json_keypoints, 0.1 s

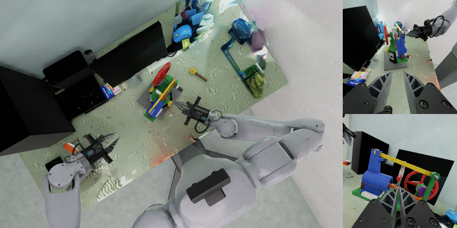R 318 -61 196, 83 55 -1, 54 -81 24, 0. L 313 232 248, 17 -80 -58, -98 -21 1, 22. Camera 247 5 1154, 4 -2 -100, -50 -87 0
{"right": {"points": [217.5, -127.0, 196.8, 312.2, -52.6, 193.3, 322.9, -68.7, 198.0]}, "left": {"points": [292.8, 327.9, 317.4, 292.7, 227.5, 248.4, 333.4, 236.3, 248.2]}}

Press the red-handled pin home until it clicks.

{"right": {"points": [219.4, -120.0, 202.6, 312.0, -43.1, 199.0, 323.2, -59.0, 203.7]}, "left": {"points": [292.8, 327.9, 317.5, 292.6, 227.6, 248.4, 333.6, 236.5, 248.2]}}
